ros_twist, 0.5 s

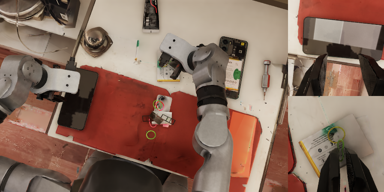R 376 -5 23, 8 47 -88, 98 -20 -2, 8. L 215 225 72, 5 -34 -94, -99 -17 1, 40. Camera 101 -11 932, 18 6 -98, 30 -95 0

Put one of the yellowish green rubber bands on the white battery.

right_twist: {linear: {x: -0.001, y: 0.000, z: 0.002}, angular: {x: 0.00, y: 0.00, z: 0.00}}
right_gripper: {position: 0.007}
left_twist: {linear: {x: 0.000, y: 0.000, z: 0.000}, angular: {x: 0.00, y: 0.00, z: 0.00}}
left_gripper: {position: 0.040}
